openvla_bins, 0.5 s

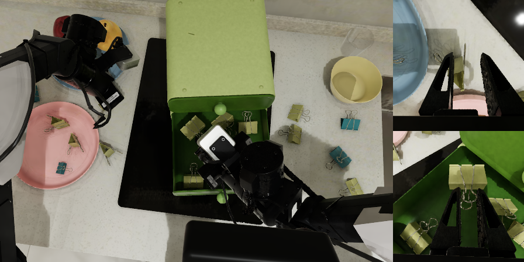R 16 16 618, -53 -51 68, 75 -66 9, 15. L -190 -87 767, 18 14 97, 59 77 -22, 26. Camera 760, 0 -28 -96

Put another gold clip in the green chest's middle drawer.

127 105 159 127 130 130 25 130 131 146 131 134 136 0
